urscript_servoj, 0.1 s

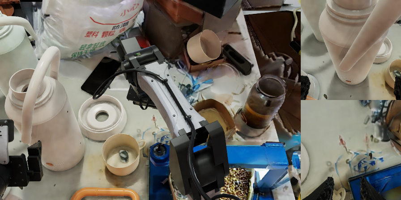R joints 24 116 111 -75 15 39, 406 -51 156, 26 -16 -95, -30 -95 7, 32. L joints 43 39 66 -66 34 25, 190 236 307, 85 2 -53, 2 -100 -1, 94. Camera -95 -45 886, 57 0 -82, 0 -100 0
servoj([0.4247, 2.0179, 1.9403, -1.3036, 0.2543, 0.6847]) # right
rq_move(169) # right
servoj([0.7468, 0.6774, 1.1487, -1.1522, 0.5957, 0.4356]) # left
rq_move(0) # left

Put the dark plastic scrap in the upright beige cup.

servoj([0.3664, 2.0901, 2.0422, -1.3034, 0.3173, 0.7934]) # right
rq_move(172) # right
